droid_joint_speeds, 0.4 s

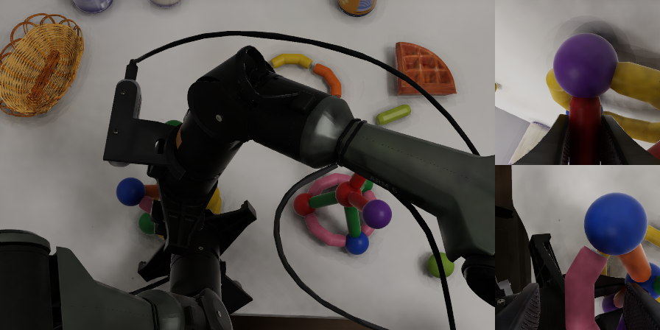R joints 55 116 -92 20 60 -37, 191 104 161, -16 36 -92, 98 -3 -19, 49. L joints -78 114 -37 80 50 -5, 217 81 50, 74 7 -66, -41 84 -36, 17. Camera -2 4 805, 36 1 -93, 2 -100 -1

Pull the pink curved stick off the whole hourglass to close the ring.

[0.01, 0.00, 0.00, 0.00, -0.01, 0.01, 0.54, 0.00, 0.00, 0.00, 0.00, 0.00, 0.00, 0.96]
